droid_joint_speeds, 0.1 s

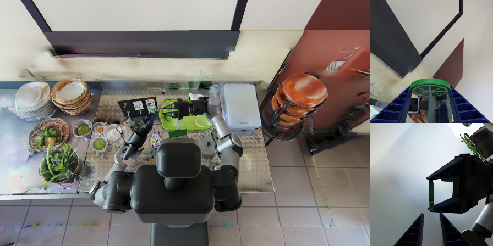R joints -64 -27 27 -51 -142 79 -50, 434 66 325, -12 99 10, -64 0 -77, 25. L joints -7 34 -19 -107 13 -33 20, 439 111 318, 66 -50 57, -74 -26 63, 53. Camera -162 -31 1309, 47 -2 -88, -1 -100 2

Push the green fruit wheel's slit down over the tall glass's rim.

[-0.24, -0.38, 0.12, 0.08, 0.26, 0.39, -0.13, 0.75, -0.08, 0.26, 0.00, -0.27, -0.09, 0.68, 0.04, 0.59]
